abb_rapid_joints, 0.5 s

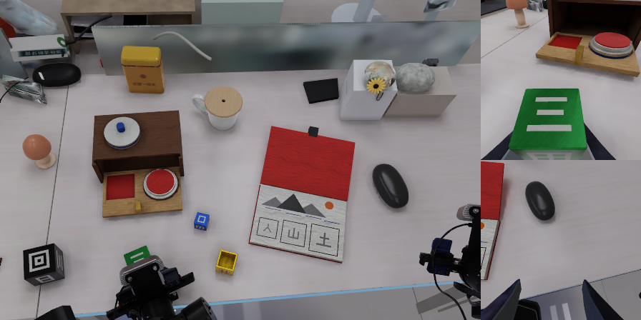R joints -38 55 51 -49 -18 -21, 233 -430 169, 63 -14 -77, -21 -98 0, 59. L joints -60 105 36 -5 -70 -74, 267 143 23, 87 36 -34, 38 -93 0, 48. Camera 30 15 865, 49 -9 -86, -7 -100 7
T_ROB_R: MoveAbsJ [-38.0,54.9,50.9,-48.8,-18.2,-21.4], vmax, fine, tool0;
T_ROB_R: g_MoveTo 59.0;
T_ROB_L: MoveAbsJ [-59.7,105.1,36.4,-4.8,-70.5,-73.6], vmax, fine, tool0;
T_ROB_L: g_MoveTo 48.0;

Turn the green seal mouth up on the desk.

T_ROB_R: g_MoveTo 59.6;
T_ROB_L: MoveAbsJ [-59.4,105.2,36.4,-4.4,-70.6,-73.7], vmax, fine, tool0;
T_ROB_L: g_MoveTo 69.7;
